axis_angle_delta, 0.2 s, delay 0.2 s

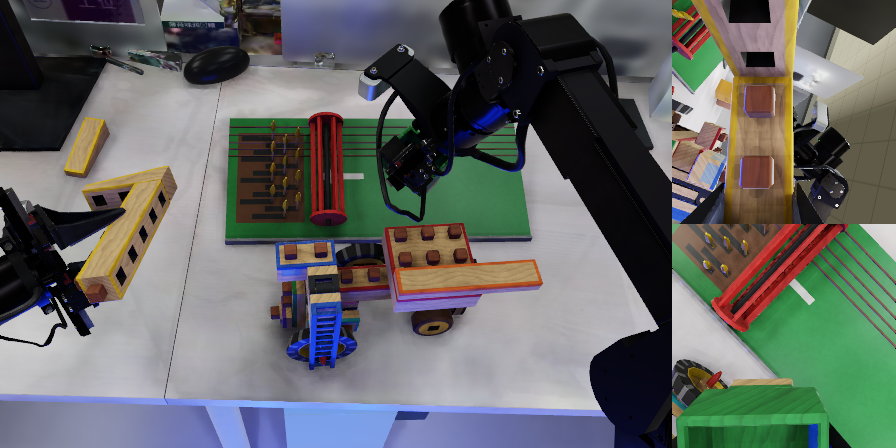R 459 -75 190, 30 35 -89, 80 -60 3, 52. L 323 221 196, 69 -72 -4, 32 26 91, 31. Camera -1 -2 701, 57 1 -82, 8 -100 4

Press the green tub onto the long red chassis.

right position: -8.1 3.0 1.3; rotation: -0.17 0.06 0.98 32.2; gripper: 1.1
left position: 0.0 0.0 0.0; rotation: -0.21 0.98 0.01 0.2; gripper: 0.0
